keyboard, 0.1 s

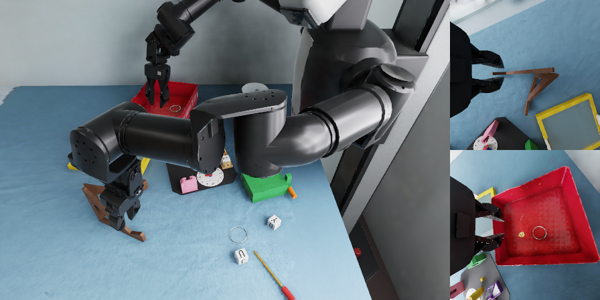R -274 637 948, -15 98 -16, 92 8 -38, 36. L -262 649 414, -19 98 10, 48 0 88, 24. Camera 724, 0 68 73, 100 0 0

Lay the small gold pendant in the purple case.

R> d6 f6 w6 k1 q3 l1
